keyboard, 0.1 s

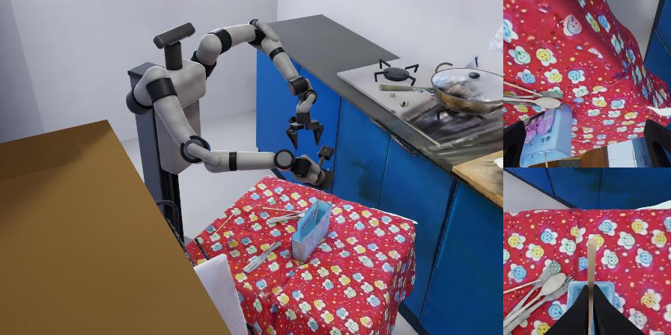R 250 1068 1468, 37 70 61, 86 0 -52, 3. L 218 1094 1760, 13 93 -34, 93 0 36, 89. Camera 1278, 0 56 83, 100 0 0

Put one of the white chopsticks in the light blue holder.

R> f18 s1 x3 L> x1
